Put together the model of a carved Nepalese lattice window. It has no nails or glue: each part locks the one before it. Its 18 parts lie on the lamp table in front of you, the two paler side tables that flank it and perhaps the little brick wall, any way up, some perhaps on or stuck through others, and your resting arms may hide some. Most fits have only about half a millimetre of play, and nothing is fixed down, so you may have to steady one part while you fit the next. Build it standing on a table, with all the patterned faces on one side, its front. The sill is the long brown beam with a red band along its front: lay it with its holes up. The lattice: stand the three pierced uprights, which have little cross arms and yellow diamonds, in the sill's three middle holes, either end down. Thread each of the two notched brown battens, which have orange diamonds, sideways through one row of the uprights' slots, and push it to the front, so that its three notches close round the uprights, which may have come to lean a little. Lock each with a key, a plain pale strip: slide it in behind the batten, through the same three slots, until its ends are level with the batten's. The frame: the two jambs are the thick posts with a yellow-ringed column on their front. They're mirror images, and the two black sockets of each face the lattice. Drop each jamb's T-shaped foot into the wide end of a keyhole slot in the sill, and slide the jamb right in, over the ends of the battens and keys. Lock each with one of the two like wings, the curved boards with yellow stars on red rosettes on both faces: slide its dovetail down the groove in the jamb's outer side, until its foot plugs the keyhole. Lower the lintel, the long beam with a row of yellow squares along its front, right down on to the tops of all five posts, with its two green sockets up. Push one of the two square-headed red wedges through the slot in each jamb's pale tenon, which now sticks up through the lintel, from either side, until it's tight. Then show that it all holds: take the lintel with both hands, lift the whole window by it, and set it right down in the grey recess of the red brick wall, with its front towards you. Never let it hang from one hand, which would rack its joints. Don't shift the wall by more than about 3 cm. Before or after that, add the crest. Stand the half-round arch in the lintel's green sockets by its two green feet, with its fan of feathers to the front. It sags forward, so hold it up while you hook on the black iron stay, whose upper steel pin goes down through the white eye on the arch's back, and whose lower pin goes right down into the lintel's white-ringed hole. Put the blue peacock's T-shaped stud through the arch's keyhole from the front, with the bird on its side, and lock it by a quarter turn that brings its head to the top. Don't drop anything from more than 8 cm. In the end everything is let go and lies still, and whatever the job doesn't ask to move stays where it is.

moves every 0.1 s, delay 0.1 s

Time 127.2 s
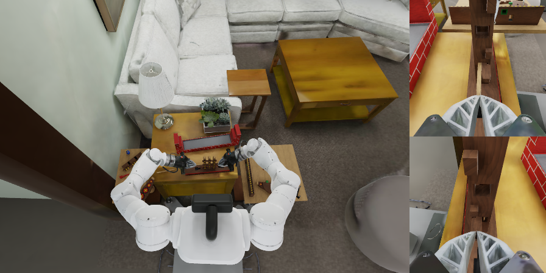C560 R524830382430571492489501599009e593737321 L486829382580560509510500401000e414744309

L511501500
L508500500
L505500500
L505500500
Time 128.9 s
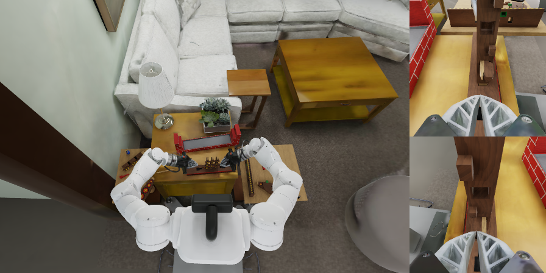C560 R529827382430571492490501599010e596736320 L487827382580560509511500401000e413743308

R539490495499510498512 L472486499499494501500
R540494490499511497500 L473487500500492501500
R540496490499513497500 L472490501500489502500
R542498487498513497500 L472491498499489502500
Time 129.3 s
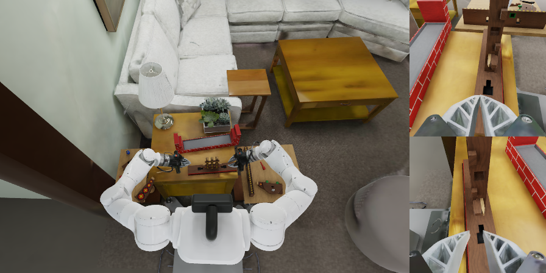C560 R542823380431572502505502600024e607731311 L476822383577561517522500402000e405738302

R543500488498513497500 L472490498499489502500
R543500488498513497500 L472490499499489502500
R542500487498514497500 L472490499499489502500
R542501487498514497500 L472491499499489502500
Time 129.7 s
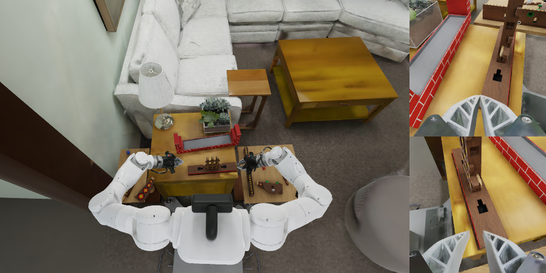C560 R556822377435575513523503597024e617726300 L465818383571564528538499407000e398732294

R542502486498513497500 L472491499499489502500
R542502487498513497500 L472491499499489502500
R541503487498513497500 L472490499499489502500
R541504487498513497500 L472490499499489503500
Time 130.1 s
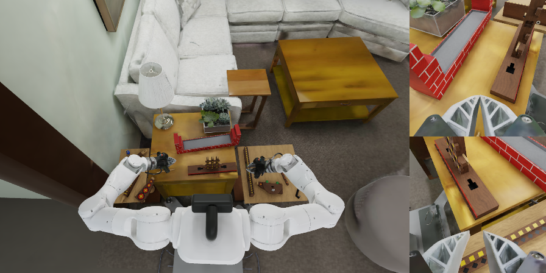C560 R571822372440577523541504591024e622719291 L453814384564566539553499415000e393725288

R541504487498513497500 L472490499499489503500
R541505487498514497500 L484494498499494501500
R540506486498514497500 L495499498
R540507484497513497500
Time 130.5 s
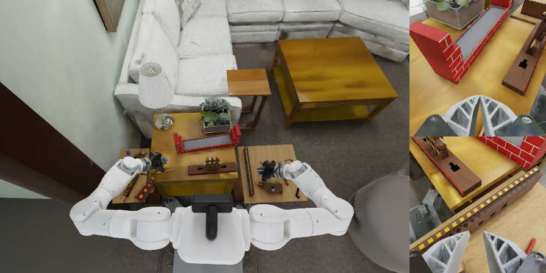C560 R586824369448579533558504581024e625713285 L445812384557568545562500422000e390719284

R525504489498507498500
R525505491499507498500
R531506491499511498500
R539509486497513497500
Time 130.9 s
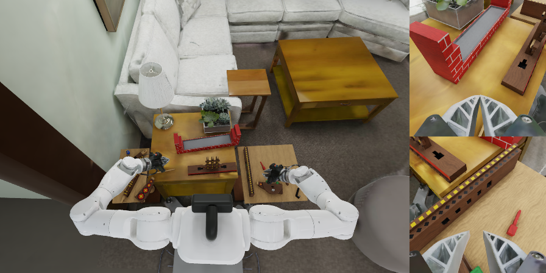C560 R596825365455581538569504572024e626709281 L445812384557568545562500422000e390719284

R526505490498508497500
R526506491499508497500
R531507490499511498500
R538510486498512497500
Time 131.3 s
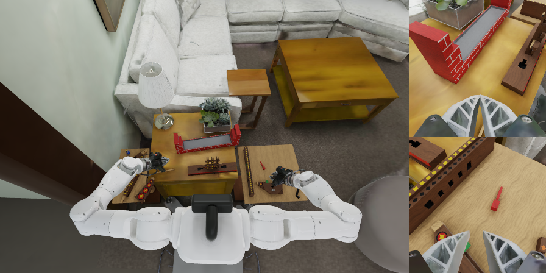C560 R607828362463583543579503562024e627707279 L445811384558568545562500422000e390719284

R526506490498508498500
R525507491498508498500
R531509491499511498500
R535511487498512497500
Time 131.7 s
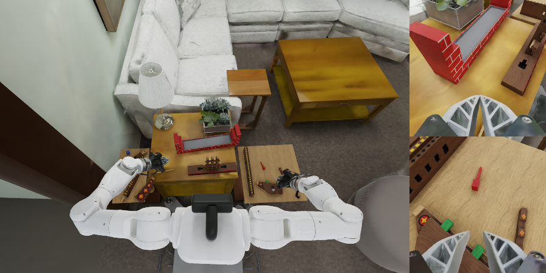C560 R618831359471584546587502550024e627705278 L445811384558568545562500422000e390719284

R525508490498508498500
R521506492499506499500
R520506494499506499500
R518508493499506498500
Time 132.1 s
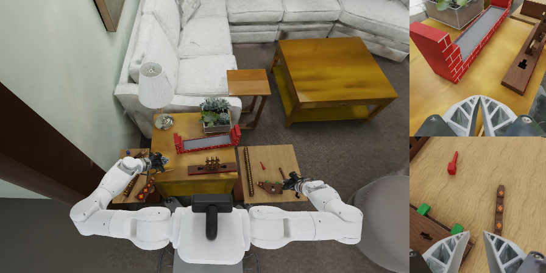C560 R628834356479586547592501539024e627706278 L445811384558568545562500422000e390719284

R514506495500505499500
R511505494499504500500
R509504496499503499500
R507503497
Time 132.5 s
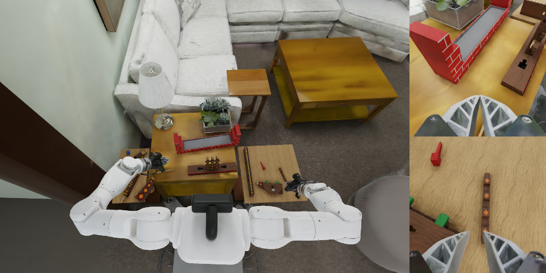C560 R634836354483586548594500533024e627706278 L445811384558568545562500422000e390719284

R506503497500502500500
R506503497500503500500
R506503497
R506502497499502500500
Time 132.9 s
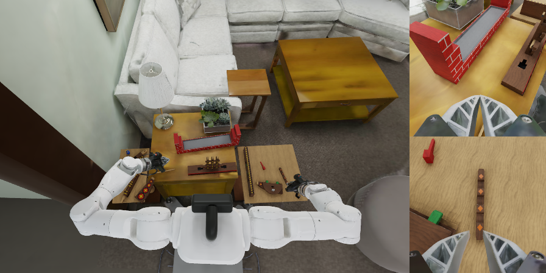C560 R636837353485586548595499530024e627707278 L445811384558568545562500422000e390719284

R505502498
R502501498
hold
hold
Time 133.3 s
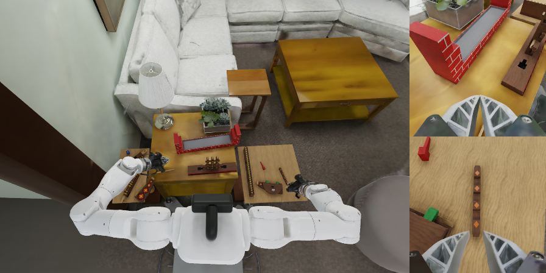C560 R637837353486587548596500529024e627708278 L445811384558568545562500422000e390719284

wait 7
R500508504
R499515508
R496517510
R494515510
R495513510
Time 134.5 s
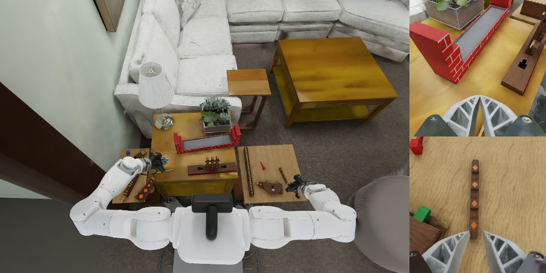C560 R638843354486587548596499529024e626712280 L445811384558568545562500422000e390719284

R495512510
R496507507501500500476
R497502505501500500476
R499500503501500500490
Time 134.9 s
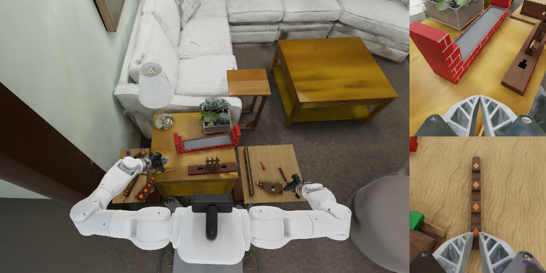C560 R637846357486587548596499529011e625716281 L445811384558568545562500422000e390719284

R499500502501500500490
R499500502500500500490
R499496502
R499491502
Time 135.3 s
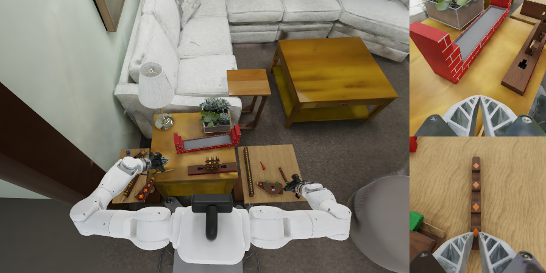C560 R636846357486587548596499529011e625716281 L445811384558568545562500422000e390719284

R500479502
R502469503
R504477504
R505490503
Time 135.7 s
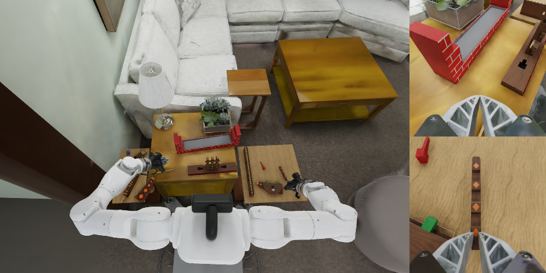C560 R635839357486587548596500529011e626711279 L445811384558568545562500422000e390719284

R501498502
R500499502
R500499502
R500499502
R500499502
R501499502
R501499502
R501499502
R501499502
R501499502
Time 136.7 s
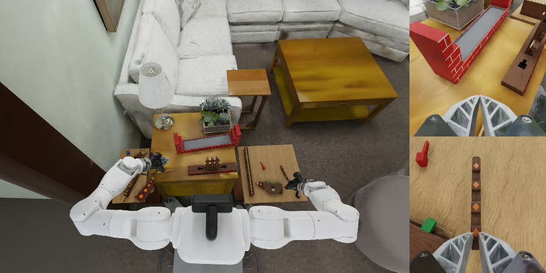C560 R636838357486587548596499529011e627709279 L445811384558568545562500422000e390719284

hold
hold
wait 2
R498503504503495495490
R497507507505489489490
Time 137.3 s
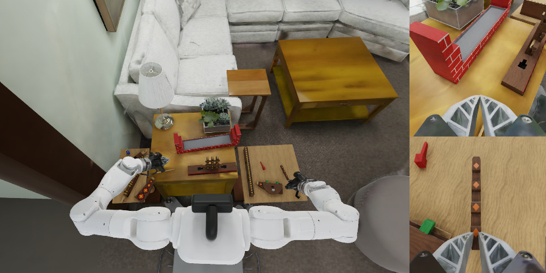C560 R637837358487586549595497530011e627709279 L445811384558568545562500422000e390719284

R492509508505487488490
R491508510506488489490
R489504515508488489490
R488503515508487489490
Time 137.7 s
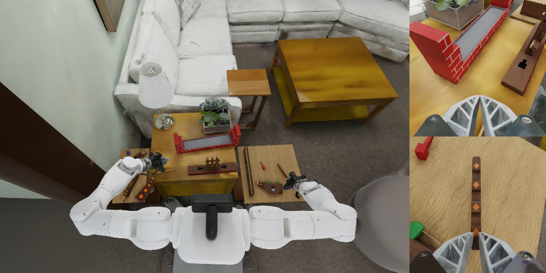C560 R636840363494583555586477545011e626711280 L445811384558568545562500422000e390719284

R485501517508487490490
R485499519509488490490
R481496521511488490490
R479495520511488491490
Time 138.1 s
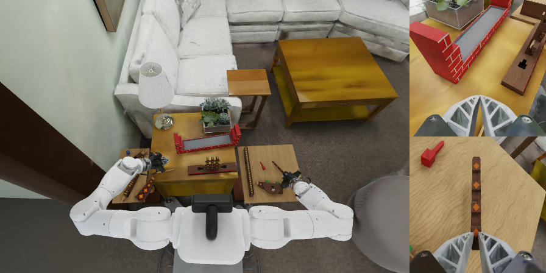C560 R632839371497576565571456555011e625715281 L445811384558568545562500422000e390719284

R476494519511489492490
R476492520511489492490
R472490519512488492490
R471488519512488492490
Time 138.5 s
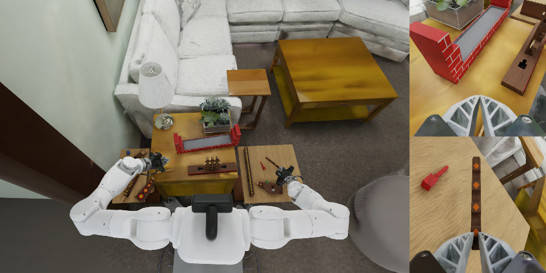C560 R624835380495564576554438556011e624718282 L445811384558568545562500422000e390719284

R468488516512489494490
R468487516513489494490
R478493508507493497490
R478493506507494497490
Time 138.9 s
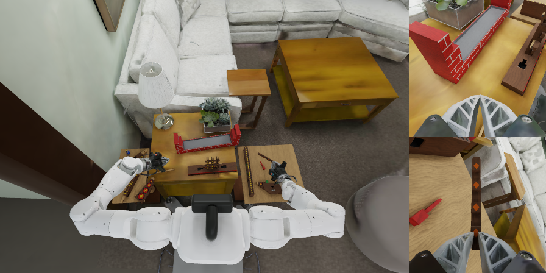C560 R613829388488551585539423551011e623722283 L445811384558568545562499422000e390719284

R472487510511491495490
R474492506507493497490
R476492504507493497490
R471486506511491496490
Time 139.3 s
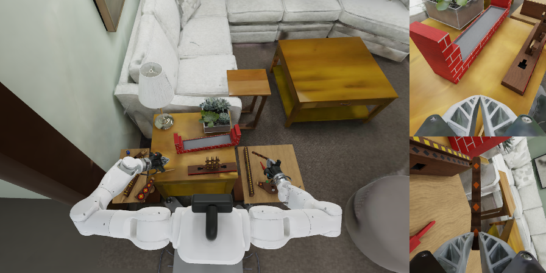C560 R604824391482541589529415545011e622725284 L445811384558568545562499422000e390719284

R474491504508493497490
R474492503508493497490
R469487503510491496490
R472490501508492497490
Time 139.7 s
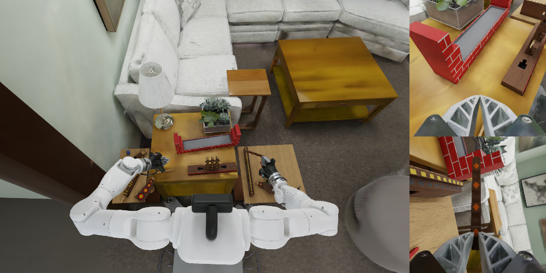C560 R593819393474530592519408535011e620727285 L445811384558568545562499422000e390719284

R471490499508493498490
R468489498510492497490
R469491497508492498490
R469493495507492498490
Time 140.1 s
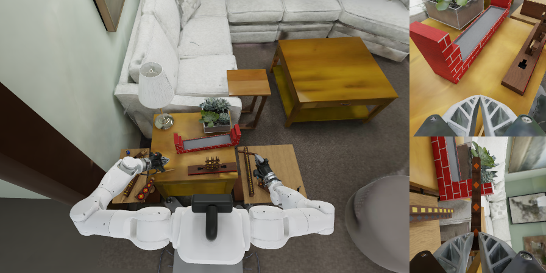C560 R581813394465519592511404524011e619731287 L445811384558568545562499422000e390719284

R467491493509491498490
R467492492508491498490
R467493491508491498490
R465491490509491498490e493511500
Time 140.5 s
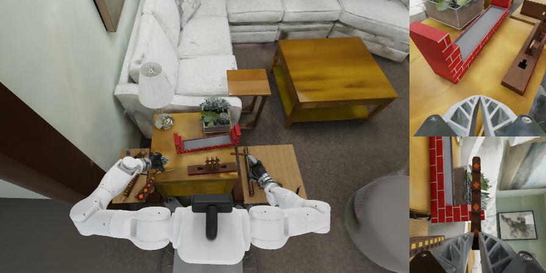C560 R569810391454510588504401513011e617734288 L445811384558568545562499422000e390719284

R466493490508491498490e493511500
R471503491506493499490
R477510493504495499490
R479512494503497500490
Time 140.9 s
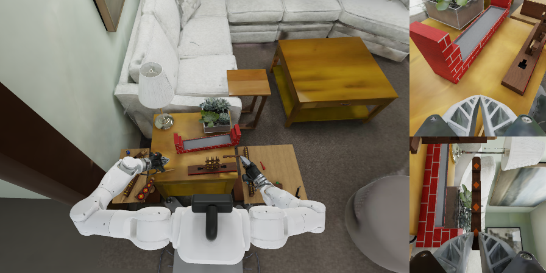C560 R557808389445502583500400502011e614738289 L445811384558568545562499422000e390719284

R486507496
R490509496
R494511497
R494512497
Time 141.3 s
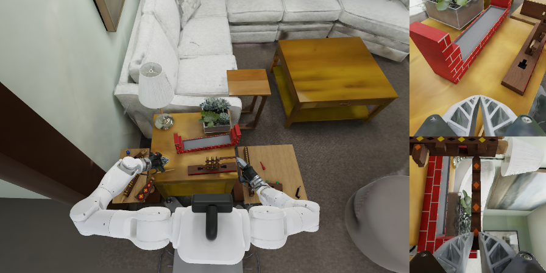C560 R552811388443500582500400500011e610742290 L445811384558568545562499422000e390719284

R494510497
R494508497
R495507497
R495507497
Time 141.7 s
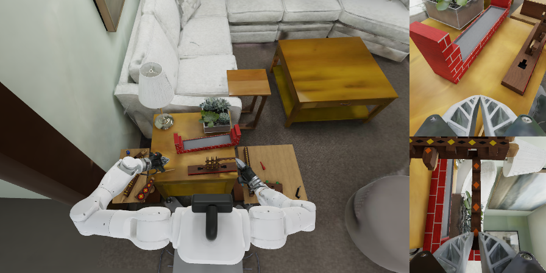C560 R551814388443500582500400500011e608745291 L445811384558568545562499422000e390719284

R494505496
R493503496
R494502497
R496501497
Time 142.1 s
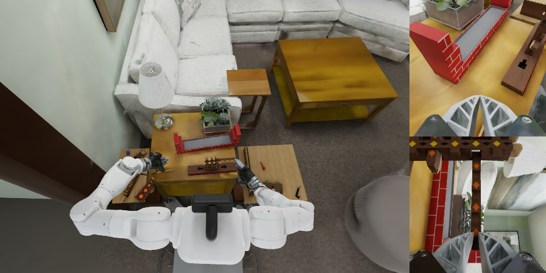C560 R550815388443500582500400500011e607746291 L445811384558568545562499422000e390719284

R497501497
R498501497
R498501497
R498501497
R498502497
R499502497
R499502497
R498501497
R498501497
R498501497
R499501497
R499501497
R499502497
R499502497
R499502497
R498501497
R498501497
R498501498
R499501498
R499501498
R499501498
R499501498
R499501498
R499501498
hold
